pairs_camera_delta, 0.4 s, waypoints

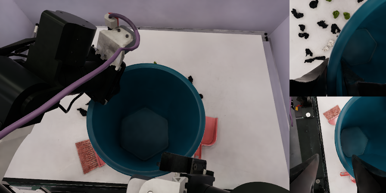R 21 149 309, -75 2 66, 19 -95 24, 59. L -75 -27 461, 46 -16 87, 76 59 -29, 17. Camera 763, 1 -34 -94

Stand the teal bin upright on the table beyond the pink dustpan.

R: position x=-53 y=+7 z=+84 rotation rx=-2.1 ry=+10.3 rz=-3.0 grip=+1 | L: position x=+0 y=+0 z=+0 rotation rx=+0.0 ry=-0.2 rz=+0.0 grip=-17
